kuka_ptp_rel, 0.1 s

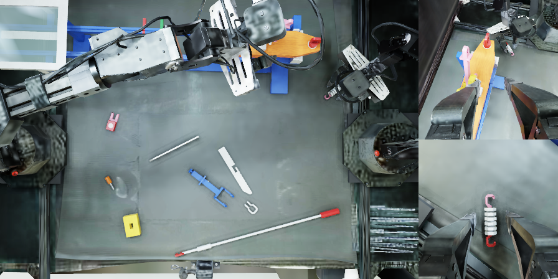R joints -82 -3 57 32 56 -141, 154 -353 16, -30 39 -87, 79 61 0, 35. L joints 18 19 -24 -3 41 3, 185 -120 285, 21 -76 -62, -96 -26 0, 30. Camera 10 -13 839, 2 0 -100, 0 -100 0

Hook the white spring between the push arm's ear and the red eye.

R: PTP_REL {A1 -0.10, A2 -0.07, A3 0.01, A4 0.03, A5 -0.01, A6 0.07}
R: GRIP(0.0)
